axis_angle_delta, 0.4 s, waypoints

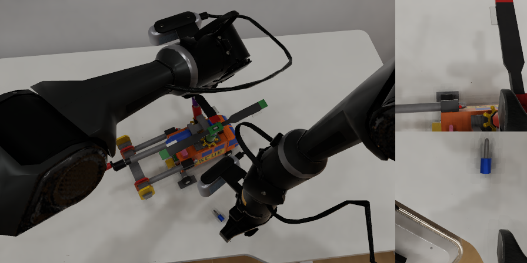R 204 -95 59, 0 1 -100, 56 -83 0, 22. L 434 -10 196, 47 14 -87, 31 -95 1, 14. Camera 19 24 718, 51 -6 -86, -11 -99 0

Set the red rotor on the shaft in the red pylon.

right position: 0.0 0.0 0.0; gripper: 2.2
left position: 0.2 -0.4 0.1; rotation: 0.07 -0.78 -0.63 1.8; gripper: 0.0
